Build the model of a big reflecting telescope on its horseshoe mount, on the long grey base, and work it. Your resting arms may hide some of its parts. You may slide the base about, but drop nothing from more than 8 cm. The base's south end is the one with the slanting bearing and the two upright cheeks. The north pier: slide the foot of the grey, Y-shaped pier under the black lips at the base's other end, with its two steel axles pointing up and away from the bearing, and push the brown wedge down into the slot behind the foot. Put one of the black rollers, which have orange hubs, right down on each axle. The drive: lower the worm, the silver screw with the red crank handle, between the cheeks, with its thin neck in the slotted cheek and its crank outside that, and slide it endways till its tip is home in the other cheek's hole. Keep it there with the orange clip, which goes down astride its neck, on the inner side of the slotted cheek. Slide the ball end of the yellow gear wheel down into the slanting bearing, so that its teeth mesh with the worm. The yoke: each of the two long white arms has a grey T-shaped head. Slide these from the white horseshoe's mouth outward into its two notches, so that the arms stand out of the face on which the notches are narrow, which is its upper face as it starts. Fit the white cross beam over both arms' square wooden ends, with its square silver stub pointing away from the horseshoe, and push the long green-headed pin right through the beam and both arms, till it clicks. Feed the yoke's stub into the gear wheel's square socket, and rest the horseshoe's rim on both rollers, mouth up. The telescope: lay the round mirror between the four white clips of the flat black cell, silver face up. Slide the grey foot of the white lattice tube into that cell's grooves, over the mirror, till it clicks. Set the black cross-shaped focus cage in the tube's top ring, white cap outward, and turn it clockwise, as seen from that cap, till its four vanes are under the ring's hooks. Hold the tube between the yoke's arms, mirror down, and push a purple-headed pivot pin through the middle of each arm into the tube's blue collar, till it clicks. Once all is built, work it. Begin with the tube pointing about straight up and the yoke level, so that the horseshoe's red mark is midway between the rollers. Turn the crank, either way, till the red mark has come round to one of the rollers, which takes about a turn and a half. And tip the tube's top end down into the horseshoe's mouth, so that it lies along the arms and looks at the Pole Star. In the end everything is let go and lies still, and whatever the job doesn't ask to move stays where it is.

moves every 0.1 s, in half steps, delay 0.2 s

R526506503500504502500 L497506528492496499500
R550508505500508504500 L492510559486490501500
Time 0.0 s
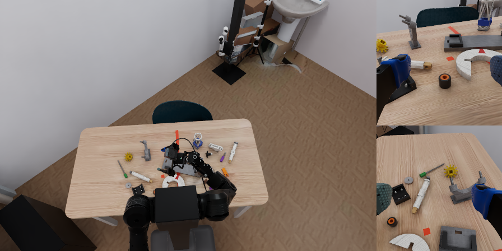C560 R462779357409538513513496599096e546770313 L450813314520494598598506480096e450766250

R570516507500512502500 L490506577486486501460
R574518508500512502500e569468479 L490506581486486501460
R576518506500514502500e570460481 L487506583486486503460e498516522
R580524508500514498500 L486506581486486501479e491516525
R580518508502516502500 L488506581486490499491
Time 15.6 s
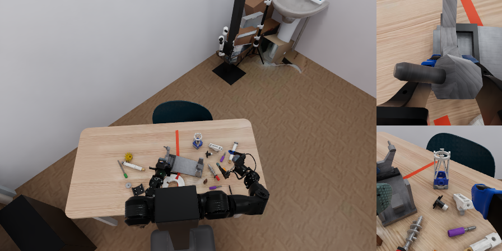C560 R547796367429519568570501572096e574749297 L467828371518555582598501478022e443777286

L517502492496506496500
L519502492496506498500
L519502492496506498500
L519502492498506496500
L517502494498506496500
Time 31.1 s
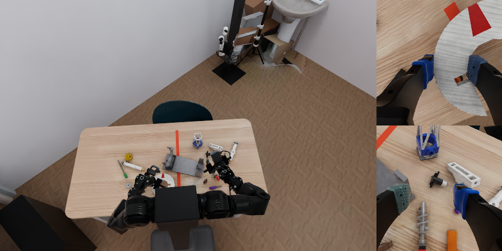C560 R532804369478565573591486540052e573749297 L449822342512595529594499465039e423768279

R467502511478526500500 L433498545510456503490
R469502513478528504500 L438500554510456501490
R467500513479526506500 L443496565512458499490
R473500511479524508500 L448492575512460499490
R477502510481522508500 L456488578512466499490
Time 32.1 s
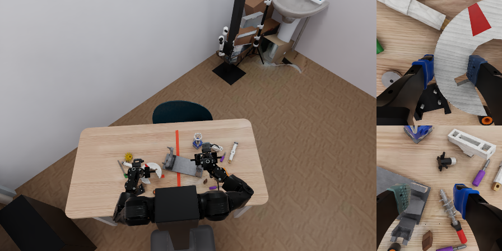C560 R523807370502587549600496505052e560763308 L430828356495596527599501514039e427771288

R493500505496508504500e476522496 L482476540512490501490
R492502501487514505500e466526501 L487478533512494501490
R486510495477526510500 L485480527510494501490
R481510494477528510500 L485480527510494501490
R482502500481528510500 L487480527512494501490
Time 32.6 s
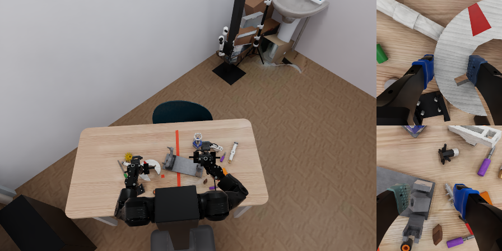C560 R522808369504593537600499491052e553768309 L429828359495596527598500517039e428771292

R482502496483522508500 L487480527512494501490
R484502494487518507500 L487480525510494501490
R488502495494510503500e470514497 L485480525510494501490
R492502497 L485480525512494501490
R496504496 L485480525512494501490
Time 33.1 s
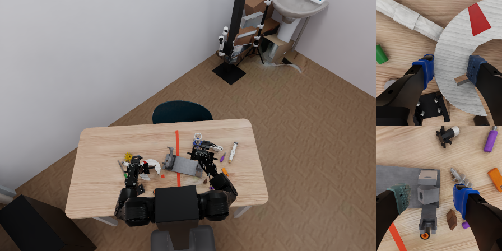C560 R519808370507596527596500474052e544772310 L429828359495596527598500517039e428771292

R500504496 L486480523510494501490
L485480525510494501490
L486480523510494501490
L486480523510494501490
L486482523510494501490
L484482522510494503490
L486482523510494503490
L486480523510494501490
L486480523510494501490
L486482523510494501490
R496514504500498502500 L486482523510494501490
R493528505 L486482523510494501490
R492524501 L486482523510494501490
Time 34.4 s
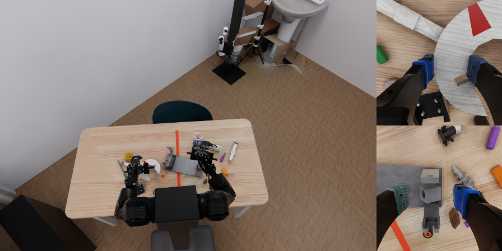C560 R519809369506596526597501474052e542773310 L429828359495596527598500518039e428771292

R494522499e465516486 L486480523510494501490
R496518504e461516486 L486480523510494501490
R490522499497502506500 L486482523510494503490
R490516499 L486482523510494503490
R500512504 L486480523510494501490
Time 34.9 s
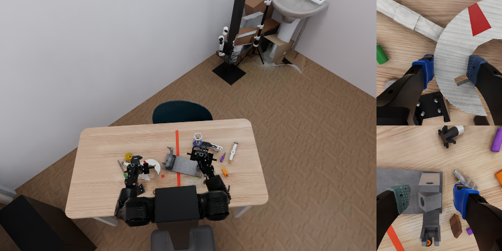C560 R518815370505597525597501475052e537776308 L429828359495596527598500518039e428771292

R500512504e473508493 L486480523510494501490
R500514504e467508493 L486482523510494501490
R492516501 L486482523510494501490
R492510499 L486482523510494501490
L486480523510494501490
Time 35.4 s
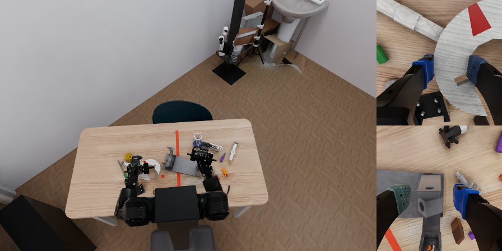C560 R518818370505597524597502474052e533777307 L429828359495596527598500518039e428771292

R500498502500500500460 L486480523510494501490
R500498504500500500460 L485482525510494503490
R500498504502500500462 L486482523510494503490
R500498504502500500475 L487480525510496501490
R500498502502498500475 L487480525510494501490
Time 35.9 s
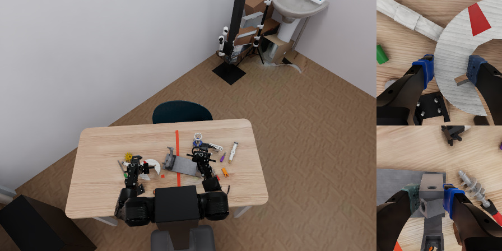C560 R518819370505597524597502474027e532777306 L429828359495596527598500518039e428771292

R500498502502498500475 L485480525512494501490
R500498504 L485480525512494501490
L486482523510494501490
R500498504 L486482523510494503490
R500498504 L486480523510494503490
R500498504 L486482523510496501490
R500498504 L486482523510494501490
R500498504 L486482523510494501490
R500498504 L486482523510496501490
R500498504 L486482523510496503490
L486480523510494503490
L486480523510494501490
L486480523510494501490
L486482523510494503490
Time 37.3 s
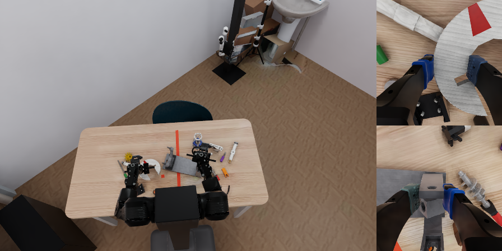C560 R518819370505597524597502475027e532777307 L429828359495596527598500518039e428771292

R497498506500492500490 L486482523510494503490
R495500512500484500490 L486482523510494501490
R492500515500480500490 L486482523510494501490
R490500515498478500490 L486482523510494501490
R487500513498474500490 L486482523510496501490
R485500513496474500490 L486480523510496501490
R483500510496474500490 L486480523510494503490
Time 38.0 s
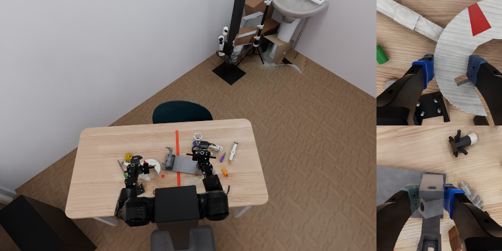C560 R518819375501596526599502490027e533776309 L429828359495596527598500518039e428771292

R481500508496474500490 L486480523510494503490
R481500506496474500490 L486482523510494501490
R479500506496474502490 L486482523510494501490
R477500508496472502490 L486482523510494503490
R477500506496472502490 L486482523510496503490
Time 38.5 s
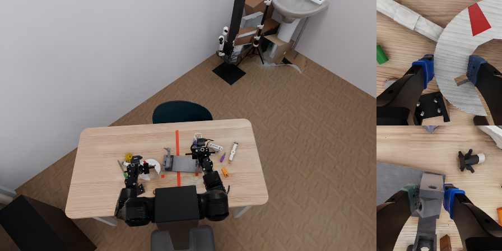C560 R516819378497596526600501509027e533774313 L429828359495596527598500518039e428771292

R475500506496474502490 L486482523510494501490
R476502504496474500490 L486480523510494501490
R474500503496474502490 L486480523510494501490
R472500503496474502490 L486482523510496501490
R470500503496474502490 L486482523510496503490
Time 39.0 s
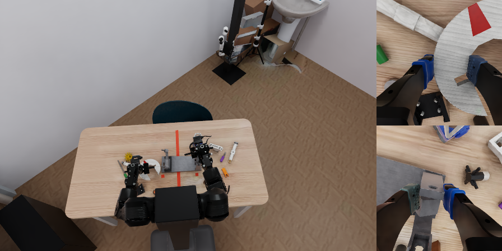C560 R513819382492597524596500529028e533772317 L429828359495596527598500518039e428771292

R468500503496472502490 L486482523510494503490
R466500501496472502490 L486480523510494501490
R464500500496472502490 L486480523510494501490
R464500498496472504490 L486482523510494503490
R462500498496472504490 L486482523510494503490
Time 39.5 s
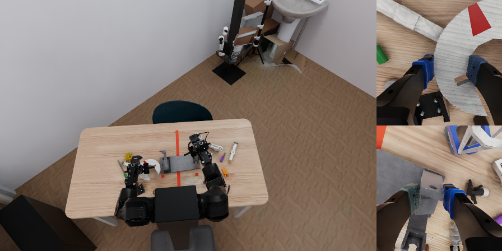C560 R510818384489597522588500547027e532769322 L429828359495596527598500518039e428771292

R464500496496474502490 L486482523510494501490
R460500496498474504490 L486482523510494501490
R462500494498472502490 L486482523510494501490
R460500494496472504490 L486480523510496501490
R459502492496472504490 L486480523510496501490
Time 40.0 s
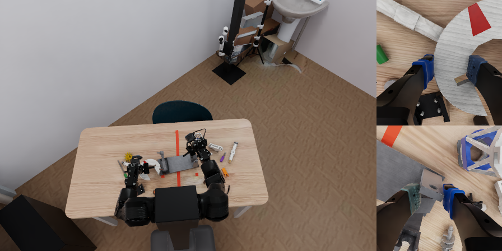C560 R506818386485597519577499563027e530766325 L429828359495596527598500518039e428771292

R459500492496472504490 L486480523510494503490
R459500492498474504490 L486482523510494503490
R457500492498474504490e492482519 L486482523510494501490
R457500490498472504490e494480519 L486482523510494501490
R461500488496472504490 L488482523510494501490
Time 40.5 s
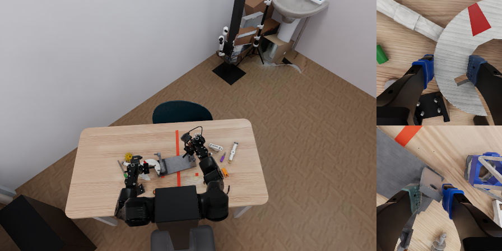C560 R502818387482597515563499577025e529763329 L428828359494596527598501518039e428771292

R465502486496482504490 L489480525510496501490
R459502486495484506478 L489480525512496499490
R453502485497478508478 L489480525512494499490
R451500485497480510479 L492480523510496499490
R446500482495482512490 L491480525510496499490
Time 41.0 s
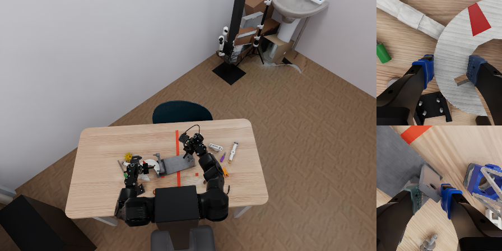C560 R501818387484598512551498586021e528760332 L428828359494596526598502518039e428771292

R442500482495480512490e487486513 L493480525512496499490
R444500480497484512490e489488509 L493480525512496499490
R448500481497488514490 L497480526512496499490
R452500481497492514490 L501480526512496497490
R452500481494494516490 L501480526512496497490
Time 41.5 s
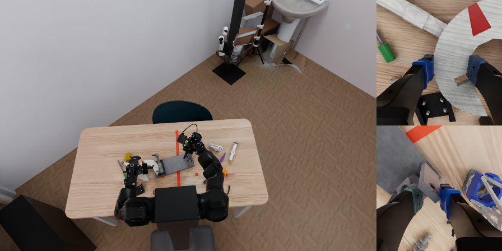C560 R500818388485598510544497590020e528757334 L426828358492596526598503519039e427771292

R452500481494494516490 L501480526512496497490
R452500481494494516490 L501480528512496497490
R452500481497494514490 L501480528512496497490
R452500481497494514490 L501480526512496497490
R452500481497494514490 L501480528512496497490
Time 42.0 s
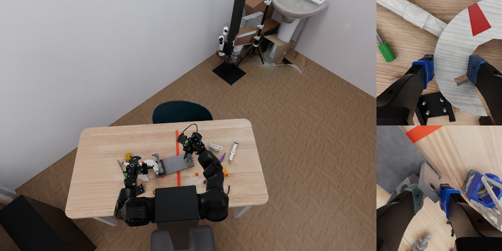C560 R500818388485598510543497590020e528757334 L426828358492596526598503519039e427771292

R452500481494494516490 L501480528512496497490
R452500481494494516490 L501480528512496497490
R452500481495494514490 L501480528512496497490
R452500481495496514490 L501480528512496497490
R500500500500500500490 L501482526510498497490
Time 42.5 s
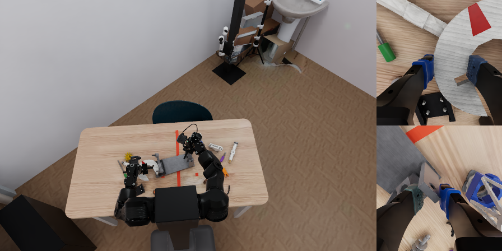C560 R500818388484598510543498590020e528757334 L426828358492596526598503519039e427771292

L504484522510500497490
R496500498 L504486519508500497490
R494500497 L504488517506500497490
R494500497 L505488515506500497490
R494500497 L505488515506500497490
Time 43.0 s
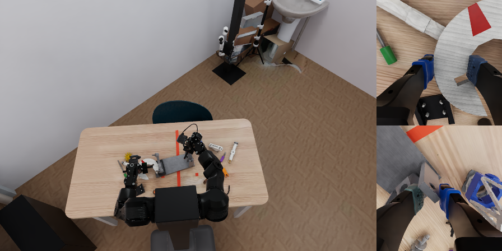C560 R500818388484598510542497591019e528757334 L426827360491596528598503520039e427771292

R494500497 L505490513506500497490
R494500497500502502534 L489484511506500497490
R494500497500500502534 L473480509506500497490
R498502500500500498527 L455470509
R508504501499500494508 L439466506
R508502501 L429460505499498508490
R512500503 L431460503497498508490
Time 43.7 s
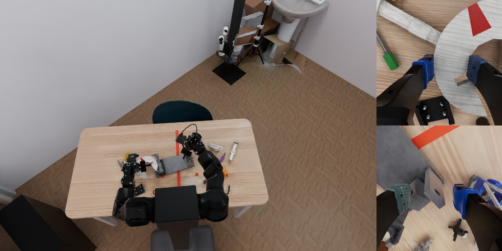C560 R497818387481598509542499591052e528757334 L423822362497595532598497519039e425769293

R514480501e526492505 L450476499497496506490
R518462498e542490502 L466490497497496506490
R512452485502504496500 L479500492495498506490
R501452468500510502500 L483500492495498506490
R495470467498506504500 L483500492
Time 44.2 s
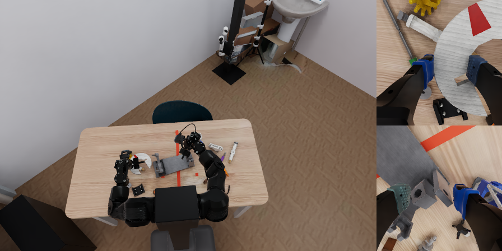C560 R496812385480598509542500591052e532757333 L416817364496594533598498519039e422767294

R494500459502510504492 L481500492
R491518447507518507492 L481502492
R485526432507518509495 L481502492
R483536432507518511500 L481500492
R478538435511518511500 L483500492
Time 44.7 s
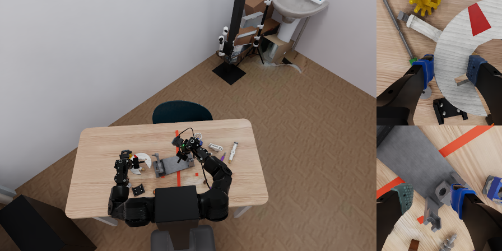C560 R489809374472595515551502586045e540763327 L416817364496594533598498519039e422767294

R478538439509514511500 L481500492
R472540439509514511500e511526455 L481502490
R470540443511516511500 L481502490
R471536447511512509500 L481502490
R463534450513512511500 L481502490498498504490
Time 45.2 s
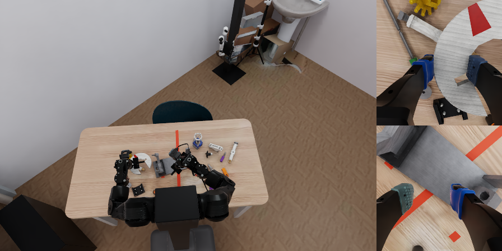C560 R481816362462587531563500578045e543770315 L416817364496594533598498519039e422767294

R453532453515514514500 L481502490498498504490
R456526455509510511500 L487502493
R457520463511512511500 L489502493
R460514476517516512500 L489502493
R462514474511512509500 L489502493
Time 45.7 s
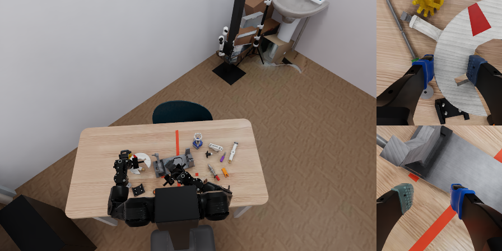C560 R471820354456576547572498570045e539776306 L416817364495594533598498520039e421767294

R468510483509514509500 L489502493
R472504497513518509500 L489502493
R476504498511516507500 L490502495
R484508502507516507500 L494502497
R491508507505516507500e467508470
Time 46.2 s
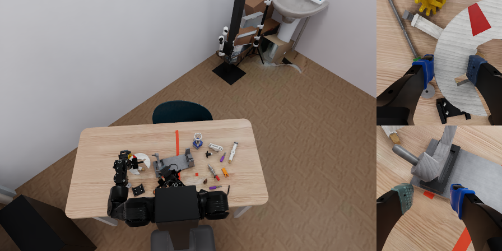C560 R462821351455565562580499560045e532779299 L415817363495594532598499520039e421767294

R497508512506518505500e467506470
R497508506502514504500
R499510506502512502500
R503508506502508500500e490500499 Le502500502
R503512506500510500500
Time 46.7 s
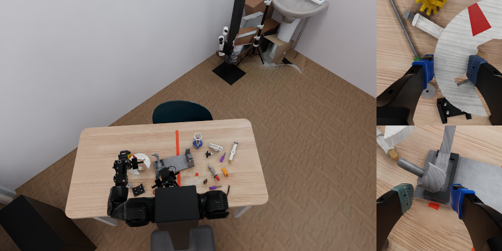C560 R460821354458558570586501550045e526780295 L415817363495594532598499520039e421767294

R505508509500508500500
R504506504
R504504502
R504506500
R506506501
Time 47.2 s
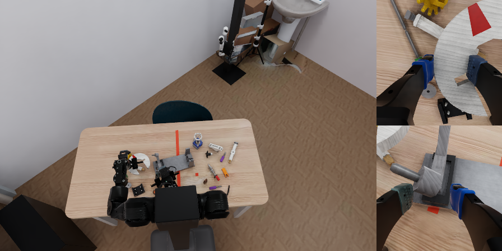C560 R459822355460557572589503546045e524780295 L414817363494594533598499520039e421767294

R506506501
R506506501
R506506501
R506506501
R506506501
R504504500
R504502500
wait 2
Re503500506 Le500500502
R500508504506502503500
R496506504508500503500e497500506 Le500500502
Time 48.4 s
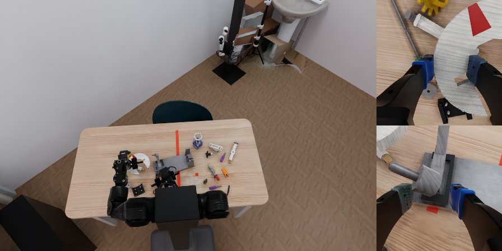C560 R460822354462558572589503545045e524780295 L414817363494594532598499520039e421767294

R500506502e501498512 Le500500502
R493502505508500503500
R495500508510500503500e493500505 Le500500502
R500506502e499498510 Le500500502
R491506505510502505500
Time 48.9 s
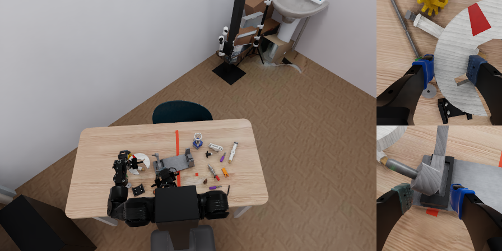C560 R460824355462553576590502544045e523780296 L414817363494594532598499520039e421767294

R493504507510502505500e489498507 Le500500502
R498508500e497498510 Le500500502
R496494504e505498515 Le500500502
R495500510512500503500
R495502510512500503500e487498505 Le500500502
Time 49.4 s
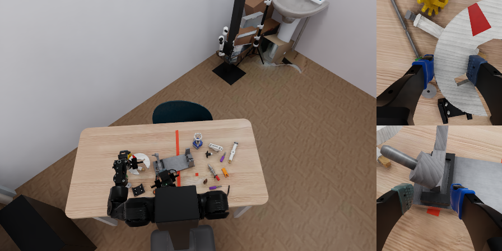C560 R459825355461550577590504543045e521779297 L414817363494594532598499520039e421767294

R495514508504502500500
R489506511506500505500
R491502509e487496509 Le500500502
R495502508
R493500511
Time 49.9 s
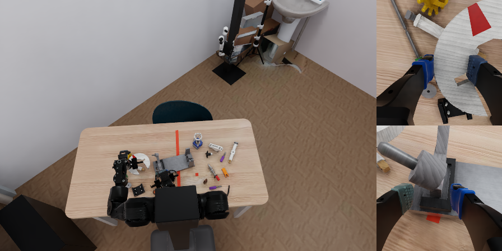C560 R458827357460544581590503542045e518779299 L414817363494594532598499520039e421767294

R492502515
R490502517
R492502517
R495500512502500500460
R495496508502500500460
